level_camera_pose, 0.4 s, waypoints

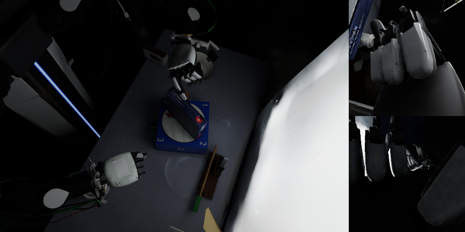R -162 759 172, -10 67 73, -98 8 -20, 94, tips 39 132 73, 43 8 80, 26 77 10, 41 75 -2, 54 74 -18. L 51 694 417, -20 90 -38, -27 -43 -86, 73, tips 36 -118 78, 37 -20 82, 23 -72 14, 36 -75 1, 53 -72 -12. Camera 948, 0 91 41, 100 0 0
R459690293490567573402508480094t500500500i500500500m500500500r500500500l500500500 L513673354480590462473457414073t500500500i500500500m500500500r500500500l500500500

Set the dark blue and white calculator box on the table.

L513670347484595473446469422070
